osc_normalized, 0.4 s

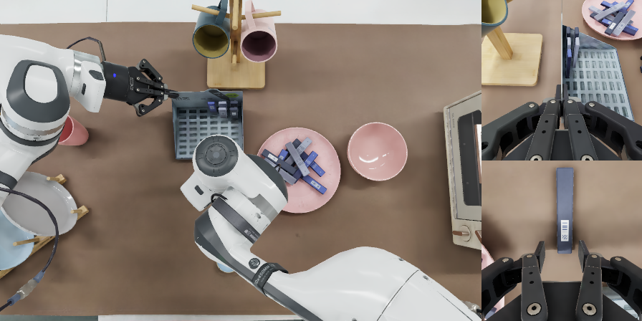R 476 36 22, -10 -1 -100, 7 100 -1, 45. L 683 157 132, 1 -77 -63, -100 -1 0, 3. Camera 439 -1 854, 12 0 -99, -1 -100 0

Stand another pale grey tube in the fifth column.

[0.011, -0.005, 0.004, 0.014, 0.184, -0.008, 0.00, 0.000, 0.000, 0.000, 0.000, 0.000, 0.000, 1.00]
